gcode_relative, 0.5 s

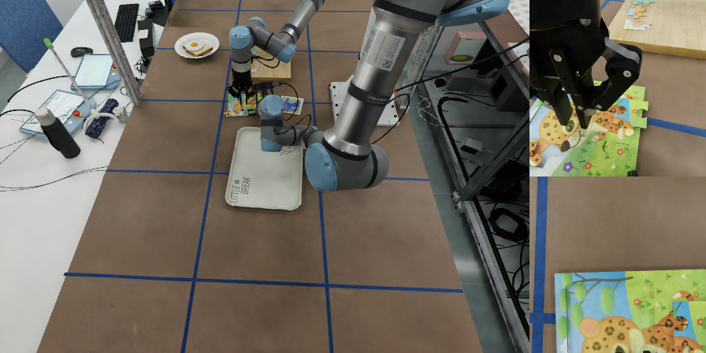R 508 21 28, 0 0 -100, -100 -4 0, 21. L 432 76 19, 18 -67 -72, -97 -25 -1, 0. Camera 375 1115 984, 3 -59 -81, -100 -3 -1

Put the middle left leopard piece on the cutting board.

T1 G91 G1 X-2.7 Y-1.8 Z-7.6
